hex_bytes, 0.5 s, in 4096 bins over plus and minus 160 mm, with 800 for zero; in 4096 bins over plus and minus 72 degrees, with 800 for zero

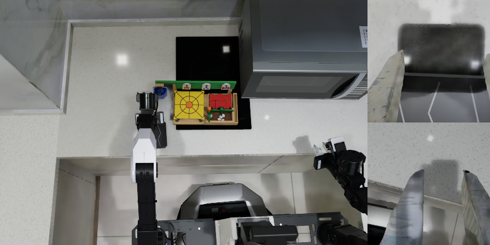R 479 1170 258, -17 62 76, 97 -1 23, 31. L -135 1315 414, -3 93 37, 100 0 7, 59. Camera 1336, 0 96 28, 100 0 0

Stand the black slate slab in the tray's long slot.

7FA7F6806800800800ADE7FF7FD804800800800690
